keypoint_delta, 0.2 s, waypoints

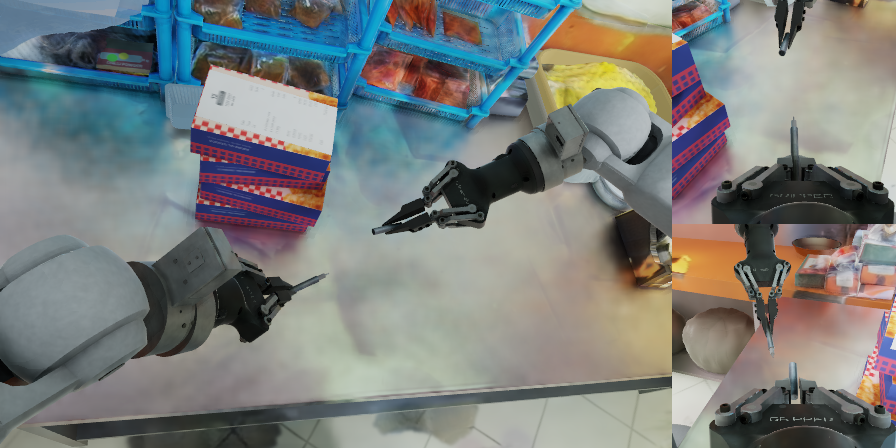R 217 520 295, -81 50 -32, -37 0 93, 9. L 96 560 209, 63 68 37, 52 -1 -86, 7. Camera 714, 23 85 47, 96 -27 0

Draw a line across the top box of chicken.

R492514470502501499506501481 L518473517504500488515499478
